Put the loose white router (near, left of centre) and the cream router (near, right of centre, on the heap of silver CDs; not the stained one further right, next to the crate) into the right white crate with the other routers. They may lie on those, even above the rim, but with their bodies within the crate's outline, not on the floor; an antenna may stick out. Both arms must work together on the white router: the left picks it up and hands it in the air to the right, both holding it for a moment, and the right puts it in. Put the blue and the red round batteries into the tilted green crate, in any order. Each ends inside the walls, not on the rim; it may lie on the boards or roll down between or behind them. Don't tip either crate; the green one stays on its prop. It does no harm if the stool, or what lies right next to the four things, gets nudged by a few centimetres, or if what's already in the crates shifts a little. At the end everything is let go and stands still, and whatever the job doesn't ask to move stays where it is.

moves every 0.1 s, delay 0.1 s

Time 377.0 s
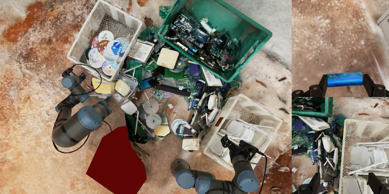C588 R617768207522588542589500454088 L368869304491597521575493566068

L499457501
L499446501
L496435503505501496490
L494436503508501492490
L497436499511502490490
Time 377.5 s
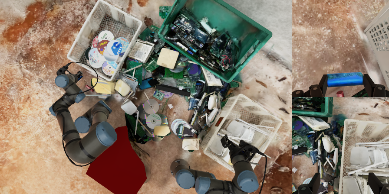C588 R617768207522588542589500454088 L368848305494597524575489565068

L502437494510503491490
L509439489510504492490
L514440487510504493490
L522444485511504494490
L527448486511504495490
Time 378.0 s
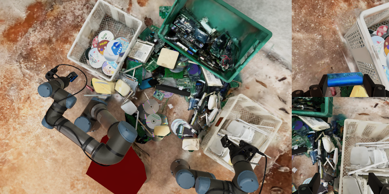C588 R617768207522588542589500454088 L371820301509592539575468558068

L534454487511505495490
L539458489511505496490
L543463491511505496490
L545466494510505497490
L547467495509505497490
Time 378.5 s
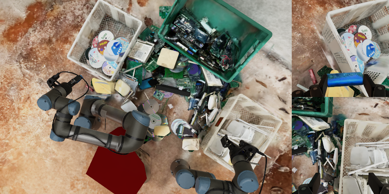C588 R617768207522588542589500454088 L388800295520582553576453545068

L549466496508505498490
L550464499507505500490
L550463501507506502490
L551462504507506504490
L551462507507505505490
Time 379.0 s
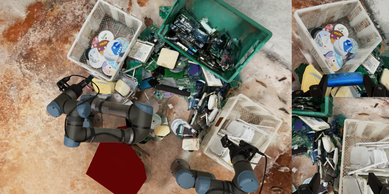C588 R617768207522588542589500454088 L411784295526575561579447532068

L551463511506505507490
L548463515505505509490
L548465516505505510490
L548464518505504511490
L548465520505503512490
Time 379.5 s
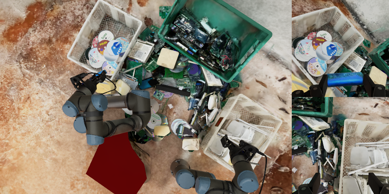C588 R617768207522588542589500454088 L433767300522572566587455521068

L547465522505502512490
L546465524506501513490
L546464526506500514490
L544464527506499514490
L543464528505498514490
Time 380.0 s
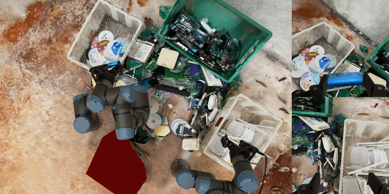C588 R617768207522588542589500454088 L455751311508569572595473515068

L541464528506496514490
L541463529507495515490
L541463530509493515490
L541463530510492515490
L540463530512492514490
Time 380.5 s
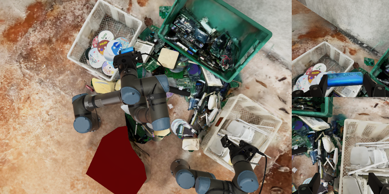C588 R617768207522588542589500454088 L475735325487560579598494521068

L540463530513492513490
L540463530514493512490
L540464529516494511490
L538464527517497510490
L539465526517499510490
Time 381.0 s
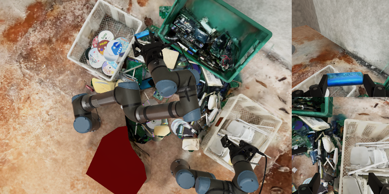C588 R617768207522588542589500454088 L494718338467537587594508532068

L537465525516502510490
L536467524516504510490
L535469524514508509490
L535472523514510510490
L530471522512514509490
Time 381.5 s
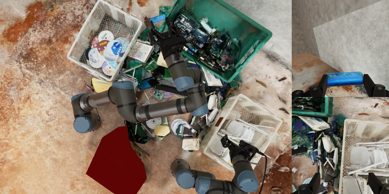C588 R617768207522588542589500454088 L512704350469508595594516529068

L528473521510516509490
L522477519505519506490
L517483515501520505490
L508489509496522501490
L505494506494522501490
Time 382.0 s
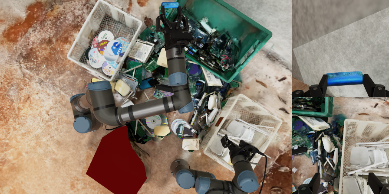C588 R617768207522588542589500454088 L524694358496496600597525505068

L500496501496513499490
L499498501499505500490
hold
hold
hold
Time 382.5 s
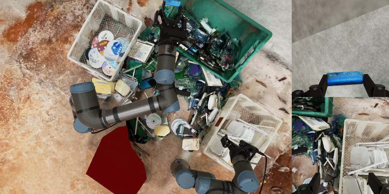C588 R617768207522588542589500454088 L524693359512500599596525489068

hold
L505503502499501500490
L520512507498504502490
L543527514495509505490
L563544521492513507490
L577563525488516509490
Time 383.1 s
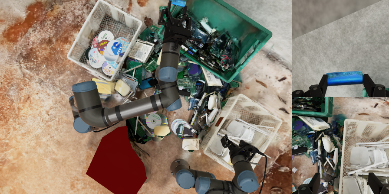C588 R617768207522588542589500454088 L534699363518505598594528481068

L585582527485517509490
L586602526480518510490
L581618523476517510490
L570629518472516510490
L558635511470514509490
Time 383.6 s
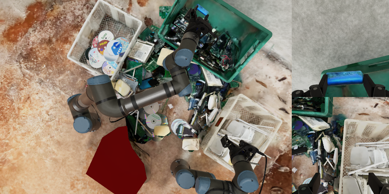C588 R617768207522588542589500454088 L571742374540537584580531448068

L543633504468511508490
L529625497468508508490
L518610492470505507490
L509591490475502506490
L504568490481501504490
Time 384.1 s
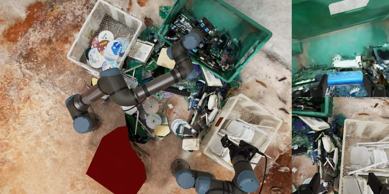C588 R617768207522588542589500454088 L587798374544575550568509427068

L501542493488500502490
L500518497494500501490
L500505499
hold
hold
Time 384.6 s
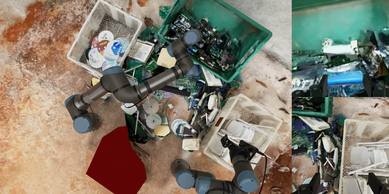C588 R617768207522588542589500454088 L588812372541583538568500426068

hold
L500503500
L500504500
L500505500
L500505500
L500504500
L500503500
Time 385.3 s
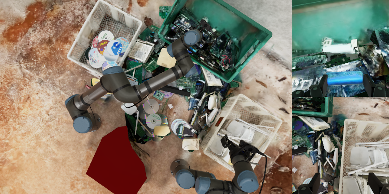C588 R617768207522588542589500454088 L588814372541583538568500426068

L500504500
L500504500
L500504500
L500504500
L500503500
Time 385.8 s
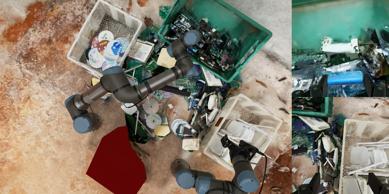C588 R617768207522588542589500454088 L588815372541583538568500426068

L500504500
L500505500
L499505499
L499506499
L500500500500500500490
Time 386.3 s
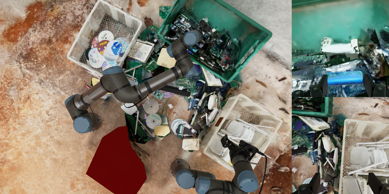C588 R617768207522588542589500454088 L588815372542582538568500426068

hold
hold
hold
hold
L500501500500500500520
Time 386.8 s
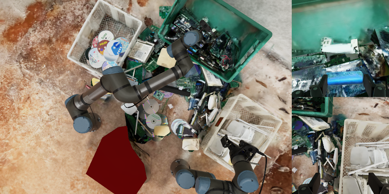C588 R617768207522588542589500454088 L588815372542582538568500426068

L500500500500500500520
L500500500500500500520
L500500500500500500516
L497489498
L495478495
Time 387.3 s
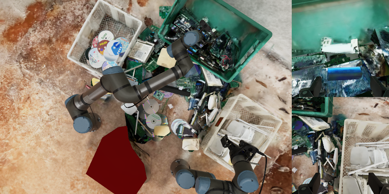C588 R617768207522588542589500454088 L588815372542582538568500426087

L489459490
L486448487
L476445481499500501500
L470449477498499502500
L463455472498499502500
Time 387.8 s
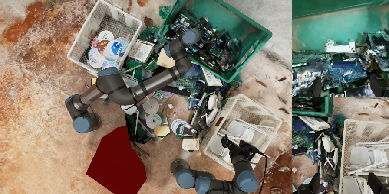C588 R617768207522588542589500454088 L581798367541583538568500426087

L461457471498499502500
L459460471498499503500
L459459471497499503500
L460461471497499503500
L460461471497499502500
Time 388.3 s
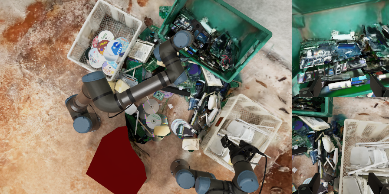C588 R617768207522588542589500454088 L563780354536587535569500428087

L468468476498499502500
L474474481
L487485490
L494492495
L500498499
